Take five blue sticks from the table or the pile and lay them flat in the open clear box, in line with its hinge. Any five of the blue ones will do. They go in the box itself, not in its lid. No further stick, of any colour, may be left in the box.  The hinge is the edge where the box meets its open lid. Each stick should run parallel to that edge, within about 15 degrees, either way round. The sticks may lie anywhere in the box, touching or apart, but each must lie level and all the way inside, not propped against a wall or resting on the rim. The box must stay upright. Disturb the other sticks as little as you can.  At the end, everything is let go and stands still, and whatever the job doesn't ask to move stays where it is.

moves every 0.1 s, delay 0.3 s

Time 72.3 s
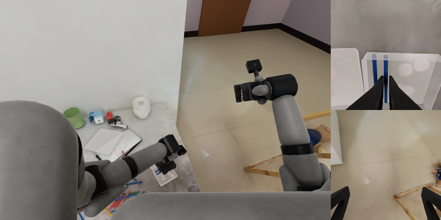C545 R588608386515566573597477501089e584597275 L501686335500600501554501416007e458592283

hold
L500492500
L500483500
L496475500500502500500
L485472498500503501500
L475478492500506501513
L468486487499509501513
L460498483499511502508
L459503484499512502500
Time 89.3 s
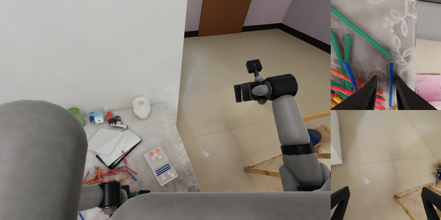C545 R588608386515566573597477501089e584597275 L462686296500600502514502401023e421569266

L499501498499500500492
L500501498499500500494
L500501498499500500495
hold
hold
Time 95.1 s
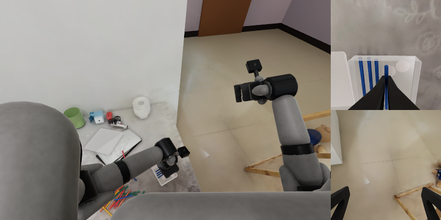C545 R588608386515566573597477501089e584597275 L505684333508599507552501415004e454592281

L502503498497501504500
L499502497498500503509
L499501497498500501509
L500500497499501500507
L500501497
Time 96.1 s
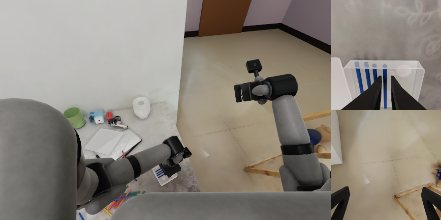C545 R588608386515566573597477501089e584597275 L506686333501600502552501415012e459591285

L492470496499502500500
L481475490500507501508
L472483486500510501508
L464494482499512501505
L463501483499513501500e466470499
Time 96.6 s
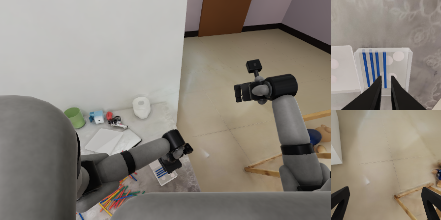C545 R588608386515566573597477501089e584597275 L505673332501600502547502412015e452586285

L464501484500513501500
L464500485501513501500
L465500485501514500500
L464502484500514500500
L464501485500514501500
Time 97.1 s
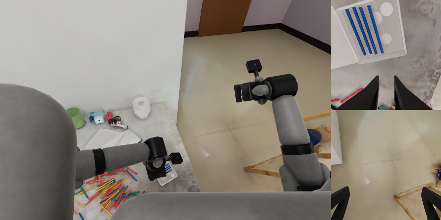C545 R588608386515566573597477501089e584597275 L489672322500600501526501403019e437574283

L465500485500514501500
L467500484500515500500
L466501485501515500500
L465501484500514500500
L465501483500514500500
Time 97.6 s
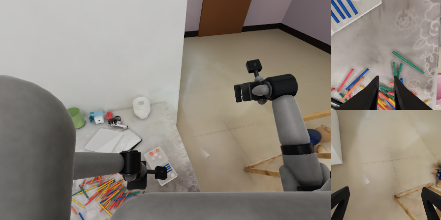C545 R588608386515566573597477501089e584597275 L474673313500600501500501400019e427561279

L464501484500514501500
L462502483500514502500
L463502483500514501500
L463502483500514501500
L462502483500514501500
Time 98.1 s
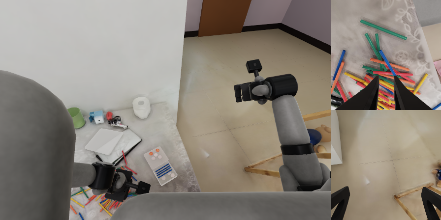C545 R588608386515566573597477501089e584597275 L459673304501600501474501403019e421551274

L463502484501514501500
L464502484501513501500
L465502483501513500500
L465501483500514500500
L467501484500513501500
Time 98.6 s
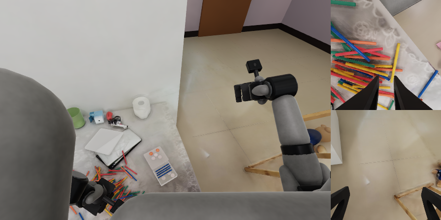C545 R588608386515566573597477501089e584597275 L445674296500600500452500412019e418545270

L477501490501507501500
L484504492501505500500
L486508491500506499500
L484509489499506500500
L489508489499505499500
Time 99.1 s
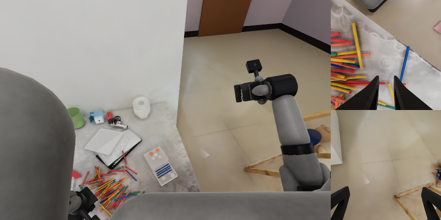C545 R588608386515566573597477501089e584597275 L431674290499600501436500423019e416541267

L496506494500504499500
L499507496
L501509498
L500510498
L500510499
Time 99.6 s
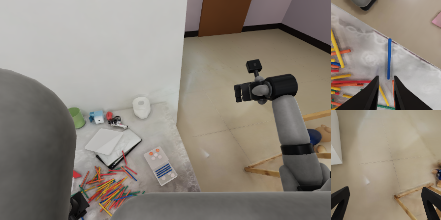C545 R588608386515566573597477501089e584597275 L425677287499600501431500428019e417543267

L500510499500501499500
L501508502
L502505502
L503503502
L502502502
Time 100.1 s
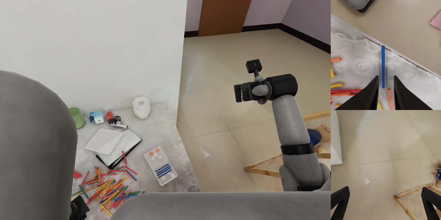C545 R588608386515566573597477501089e584597275 L424681285499600500430499429019e417546268

L501501502e498503496
L501501501
L500501497
L499501496
L500501497
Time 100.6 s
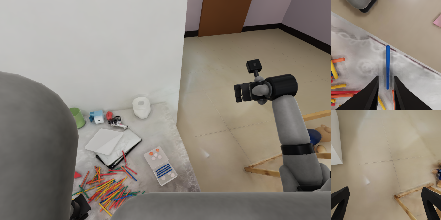C545 R588608386515566573597477501089e584597275 L425681287500600502430501429019e417547268

L500501498
hold
hold
hold
hold
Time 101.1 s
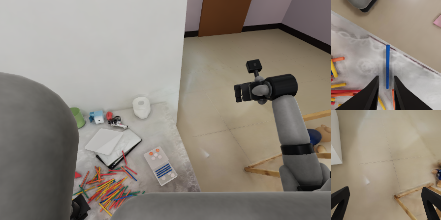C545 R588608386515566573597477501089e584597275 L425681286500600501430501429019e417547267

hold
L500505498500501500508
L501508497500501500508
L502511498500500500505
L499512502
L501510504
L500508504
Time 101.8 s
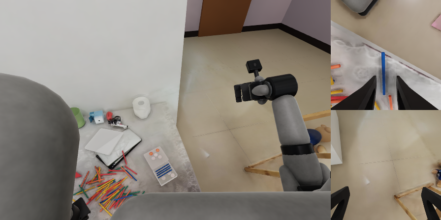C545 R588608386515566573597477501089e584597275 L425683283500600499429499429025e417548267

L500507505
L499507506
L500505505502500500495
L500503505502500500495
L499502506501500500492
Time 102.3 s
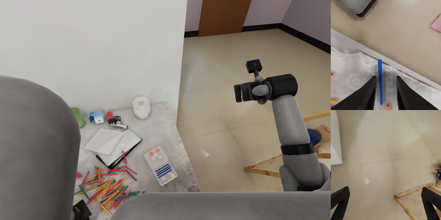C545 R588608386515566573597477501089e584597275 L425686282500600498429499429025e418551268

L499502506501500500492
L498502506502500501492
L500501504501500500494
L501501502500500500495
hold
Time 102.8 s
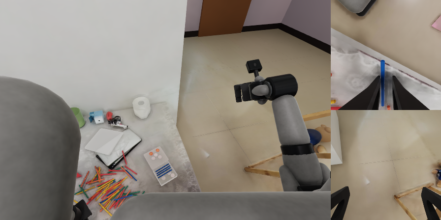C545 R588608386515566573597477501089e584597275 L425686283500600499429499429014e418552268

hold
hold
hold
hold
L500493500
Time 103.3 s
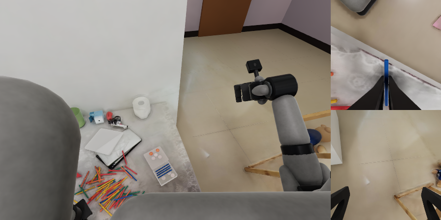C545 R588608386515566573597477501089e584597275 L425687284500600500429500429005e418551268

L500484500
L502473503
L498467498499498501500
L507470503500493500500
L517476509500489499500
L525487511499487499500
L529494513499486499500
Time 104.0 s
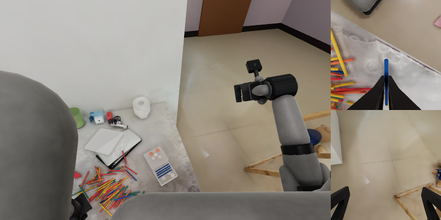C545 R588608386515566573597477501089e584597275 L428676286501600501430502429005e416544266

L529499514499486499500
L533500517500486498500
L535501516500486498500
L535502513499486498500
L535501514499485498500
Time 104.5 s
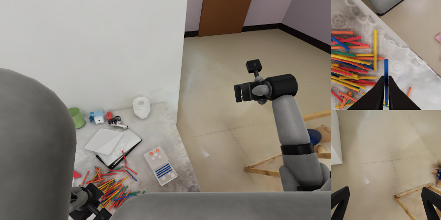C545 R588608386515566573597477501089e584597275 L439671293503600501448502415005e416541266

L535501514499485498500
L535501513499486497500
L535502513499486497500
L535501513499485498500
L536501514499485497500
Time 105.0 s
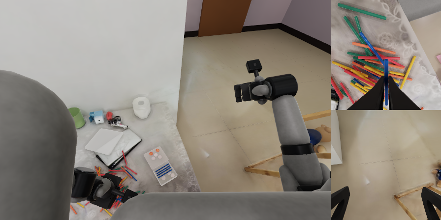C545 R588608386515566573597477501089e584597275 L455671302505600502472504404005e418547271

L537501514499485497500
L535501514499485497500
L536501513499486497500e510529504
L536501513500486497500e512531503
L537502510499486497500
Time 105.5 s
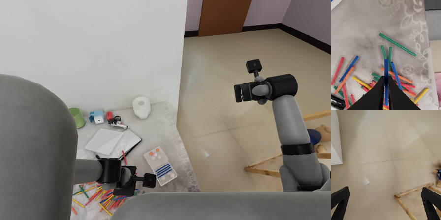C545 R588608386515566573597477501089e584597275 L470671310507600502498503400005e422557275

L537502509499486497500
L536501514499486498500
L534502514499486498500
L533503513499486498500
L530503511499487498500
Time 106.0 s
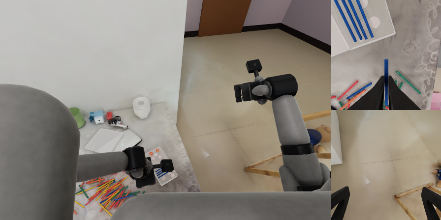C545 R588608386515566573597477501089e584597275 L487671319510599505523503403005e429570278

L520503505499491499500
L516505503499493499500
L513508504499493500500
L513507505499494500500
L513506502499495499500
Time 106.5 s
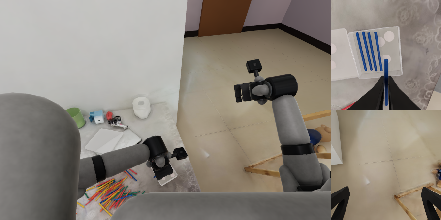C545 R588608386515566573597477501089e584597275 L501671326512599507542502409005e439582280

L507505501499496499500
L502507499
L500509499
L500509500499498501500
L502509500
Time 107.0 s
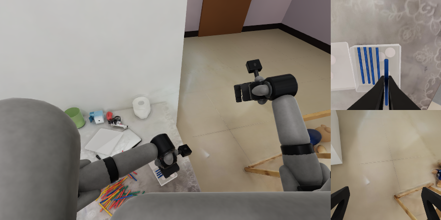C545 R588608386515566573597477501089e584597275 L506673328513599508549501413005e445587280

L502509501
L500507501
L499504500
L499502500
L499502500
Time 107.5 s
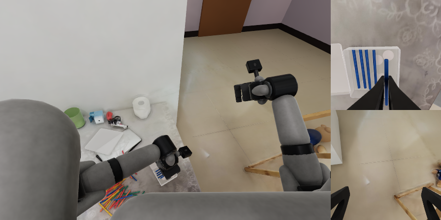C545 R588608386515566573597477501089e584597275 L507676328512599506551499414005e448589280

L499502500
L499502501
L499501501
L498501500
L498502500
L499501500
hold
L501505502501499500500
L503510503
L502513501
L503511499
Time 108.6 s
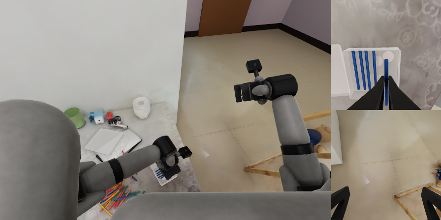C545 R588608386515566573597477501089e584597275 L507677328512599507551500414005e448589280

L500510497499500500500
L497509495
L498509496497500503500
L499510498496500505500
L502508499496500506500
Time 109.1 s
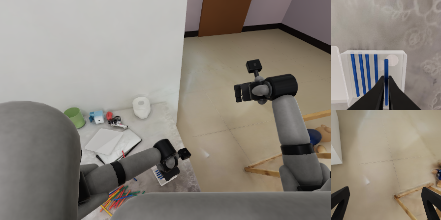C545 R588608386515566573597477501089e584597275 L506681329511599508552501415005e450591280

L504504500496500505500
L503504498496500505500
L501504497496501504500
L502502497497501502509
L501500498499501501509
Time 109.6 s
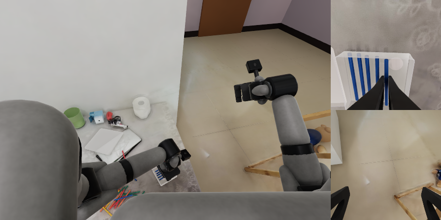C545 R588608386515566573597477501089e584597275 L505685329503600504554502416005e455591282

L500501497499501501506
L500501497
L500501497
L501501498
L500493499
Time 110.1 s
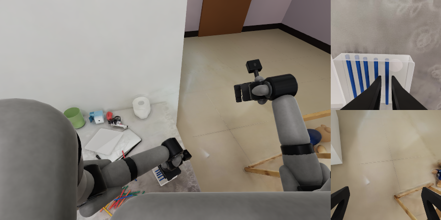C545 R588608386515566573597477501089e584597275 L505685329501600502553501415013e458591283

L500484499
L500472501501500498500
L495468500501500497500
L484470498503499495537
L477472499506499493537
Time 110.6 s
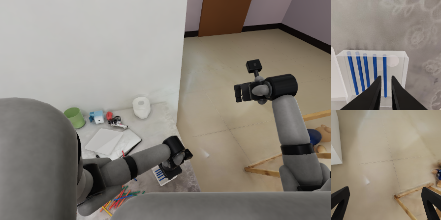C545 R588608386515566573597477501089e584597275 L507681329501600501552501415013e455590283

L471475498507499491524e451480482
L470479495507499489505e450475479
L474483498506499492500
L479486501505499494500
L491494498502500496500
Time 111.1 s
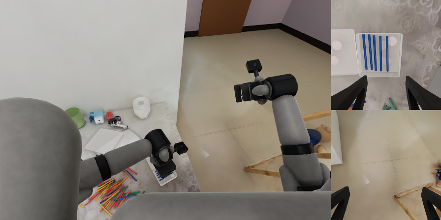C545 R588608386515566573597477501089e584597275 L501666327514599508552499414049e440584278

L497498498
hold
hold
hold
hold
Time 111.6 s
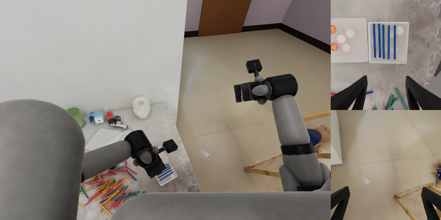C545 R588608386515566573597477501089e584597275 L494661327520597513552501414049e429578273

hold
hold
hold
hold
hold
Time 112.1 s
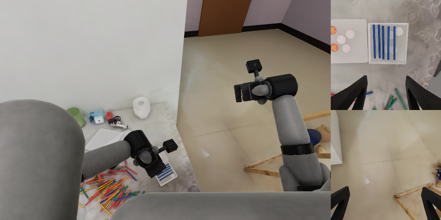C545 R588608386515566573597477501089e584597275 L494661327521597513552500415049e429578273

hold
hold
hold
hold
hold
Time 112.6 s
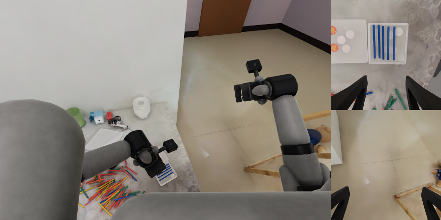C545 R588608386515566573597477501089e584597275 L494661327521597513552500415049e429578273

hold
hold
hold
hold
hold
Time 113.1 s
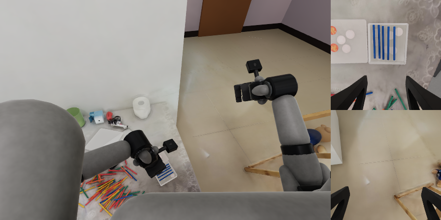C545 R588608386515566573597477501089e584597275 L494661327521597513552500415049e429578273

done
